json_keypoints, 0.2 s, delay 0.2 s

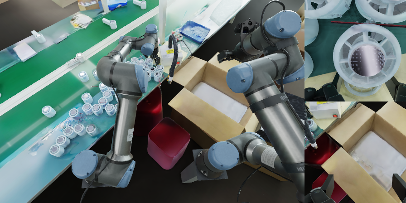R 375 -363 405, 45 0 -90, 0 -100 0, 87. L 776 -50 6, 4 -7 -100, 87 49 0, 69. Camera -144 19 954, 51 -3 -86, -6 -100 0
{"right": {"points": [321.4, -363.3, 512.9, 374.9, -309.8, 405.4, 375.0, -417.0, 405.6]}, "left": {"points": [770.7, -41.3, 125.5, 814.6, -28.6, 6.0, 736.7, -71.9, 6.0]}}

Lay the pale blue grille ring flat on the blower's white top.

{"right": {"points": [321.4, -363.3, 512.9, 374.9, -309.7, 405.4, 375.0, -417.1, 405.6]}, "left": {"points": [770.7, -41.1, 129.9, 804.0, -34.3, 10.3, 747.1, -65.9, 10.4]}}
